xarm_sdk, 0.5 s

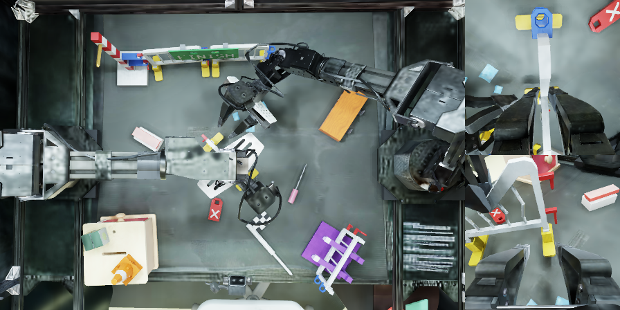R 87 27 83, -65 62 -45, 74 66 -15, 31. L 6 19 131, 0 1 -100, -70 71 1, 8. Camera 8 -8 853, 2 3 -100, 0 -100 -3
right.set_servo_cartesian([86.6, 26.7, 83.5, -161.5, -61.8, 115.4])
right.set_gripper_position(421)
left.set_servo_cartesian([5.9, 19.1, 130.9, 179.7, 0.1, -135.3])
left.set_gripper_position(105)

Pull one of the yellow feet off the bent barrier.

right.set_servo_cartesian([77.9, 29.4, 66.4, -177.6, -64.7, 133.2])
right.set_gripper_position(426)
left.set_servo_cartesian([6.1, 19.1, 131.0, 179.7, 0.0, -135.2])
left.set_gripper_position(0)
